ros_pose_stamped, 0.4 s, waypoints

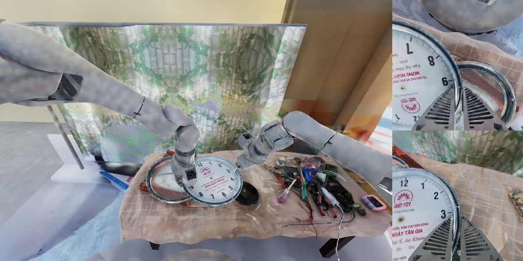R 591 -179 85, 40 15 -90, 34 -94 0, 16. L 504 78 87, 19 7 -98, -34 94 0, 16. Base. Camera 41 26 674, 84 0 -55, 0 -100 1
right_pose: {position: {x: 0.5912, y: -0.1794, z: 0.0853}, orientation: {x: -0.961, y: -0.167, z: -0.216, w: 0.038}}
right_gripper: {position: 0.0157}
left_pose: {position: {x: 0.5043, y: 0.0775, z: 0.0868}, orientation: {x: -0.169, y: 0.981, z: 0.016, w: 0.097}}
left_gripper: {position: 0.0158}
base: {forward: 0.0000, left: 0.0000, turn_left: 0.000}

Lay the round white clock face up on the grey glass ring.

right_pose: {position: {x: 0.6108, y: -0.0793, z: 0.0853}, orientation: {x: -0.960, y: -0.167, z: -0.221, w: 0.042}}
right_gripper: {position: 0.0092}
left_pose: {position: {x: 0.5239, y: 0.1776, z: 0.0868}, orientation: {x: -0.171, y: 0.980, z: 0.018, w: 0.097}}
left_gripper: {position: 0.0116}
